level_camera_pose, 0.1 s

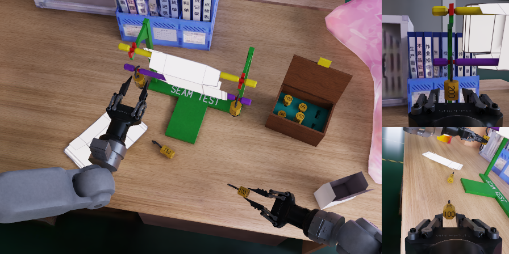R 151 1097 269, -74 46 49, 40 -29 87, 23. L -139 996 547, 31 0 95, 95 0 -31, 44. Camera 1163, 0 92 39, 100 0 0
R538774317426546549540471587023 L465749387531500595595500469044

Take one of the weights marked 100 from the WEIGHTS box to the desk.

R538775315427546551544474586013
